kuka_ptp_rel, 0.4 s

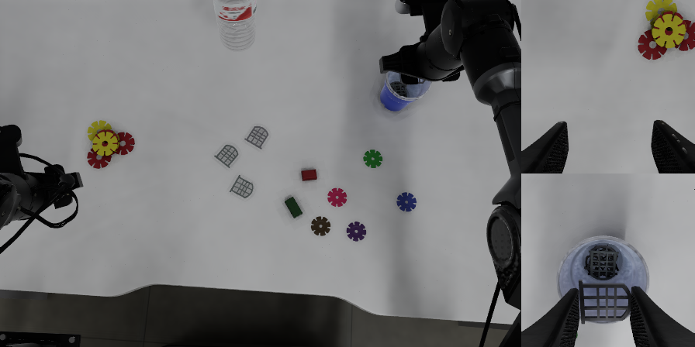R joints 4 123 -101 -1 63 0, 468 -237 122, 19 3 -98, 16 -99 0, 33. L joints -13 74 -40 12 49 -40, 240 295 143, 23 10 -97, 36 -93 -1, 57. Camera 104 -22 874, 24 2 -97, 7 -100 0

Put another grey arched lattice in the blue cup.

R: PTP_REL {A1 0.11, A2 5.06, A3 -3.79, A4 0.02, A5 1.72, A6 0.19}
R: GRIP(19.8)
